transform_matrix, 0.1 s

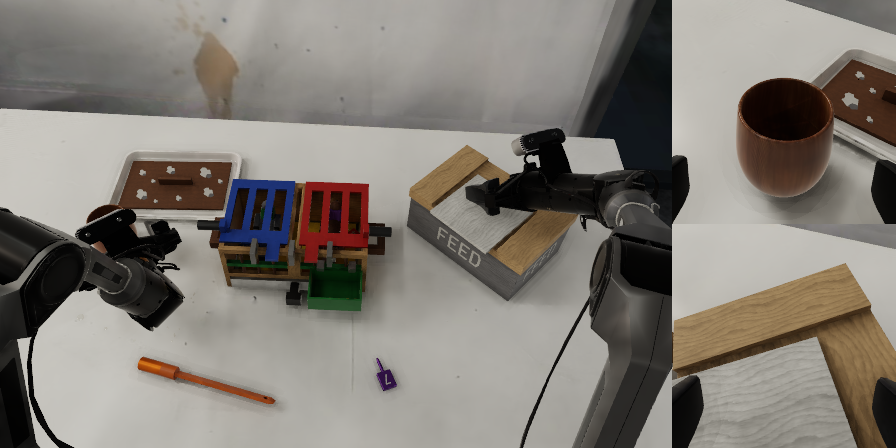R 516 -277 130, 59 55 -59, 54 -81 -21, 92. L 388 327 82, 70 57 -42, 63 -78 0, 99. Camera -152 -69 821, 63 5 -77, 8 -100 0
right matrix: 0.593 0.543 0.594 0.516 0.193 -0.812 0.550 -0.277 0.781 -0.212 -0.587 0.130; gripper: 0.092
left matrix: 0.325 0.631 0.705 0.388 0.265 -0.776 0.572 0.327 0.908 0.001 -0.419 0.082; gripper: 0.099

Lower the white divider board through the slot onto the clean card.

right matrix: 0.590 0.546 0.595 0.516 0.194 -0.811 0.553 -0.275 0.784 -0.211 -0.584 0.123
left matrix: 0.325 0.630 0.705 0.388 0.265 -0.776 0.572 0.327 0.908 0.001 -0.419 0.082; gripper: 0.100
